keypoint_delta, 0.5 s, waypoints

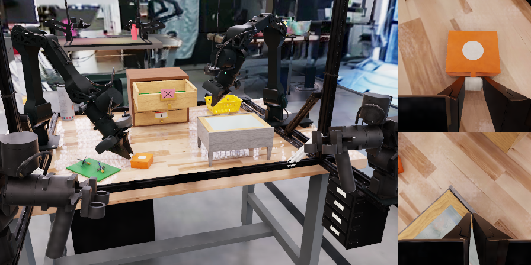R 53 340 1168, -39 91 15, 49 7 87, 0. L -226 472 1030, 58 81 -9, -15 0 -99, 20. Camera 503, 0 36 93, 100 0 0

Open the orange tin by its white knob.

R610498494549517465529514470 L500500500501500507499500494
